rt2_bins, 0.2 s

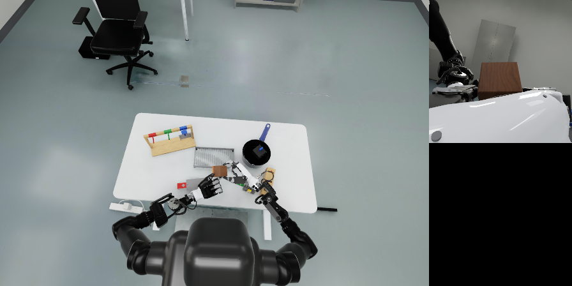R 373 -31 207, -17 95 27, 96 10 25, 52, tips -53 100 197, -54 186 184, -63 128 153, -84 130 144, -104 131 134. L 356 -3 195, 71 -30 64, 25 -73 -63, 51, tips 39 116 194, 42 190 192, 56 130 159, 76 134 150, 96 137 141. Camera 67 10 1147, 43 2 -90, 7 -100 2

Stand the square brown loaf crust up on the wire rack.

0 128 128 128 128 128 128 227 128 128 128 128 128 128 128 128 128 128 128 128 128 128 128 128 128 128 128 128 128 246 128 128 128 128 128 128 128 128 128 128 128 128 128 128 128
